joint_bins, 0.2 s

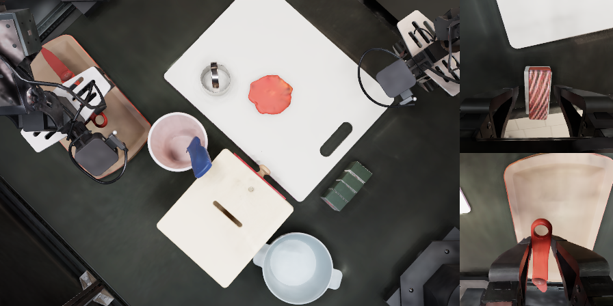R joints -41 5 26 5 64 -38, 202 -220 74, -15 -3 -99, 98 -11 -14, 22. L joints -37 25 9 0 58 -115, -262 133 21, 0 1 -100, -19 -98 -1, 48. Camera 131 37 741, -6 -6 -100, -69 72 0

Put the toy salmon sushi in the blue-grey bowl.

128 128 129 128 127 128 0 128 128 128 128 127 128 208
